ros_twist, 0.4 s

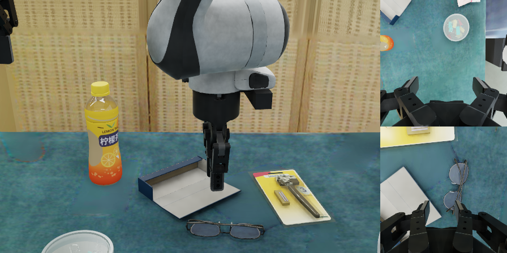R 483 -32 94, -1 -1 -100, -98 -19 1, 40. L 335 252 312, 1 0 -100, -100 2 -1, 85. Camera -167 -60 459, 91 10 -39, 11 -99 0

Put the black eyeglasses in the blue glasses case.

right_twist: {linear: {x: -0.036, y: -0.024, z: -0.012}, angular: {x: 0.00, y: 0.00, z: -0.16}}
right_gripper: {position: 0.040}
left_twist: {linear: {x: 0.000, y: 0.000, z: 0.000}, angular: {x: 0.00, y: 0.00, z: 0.00}}
left_gripper: {position: 0.085}
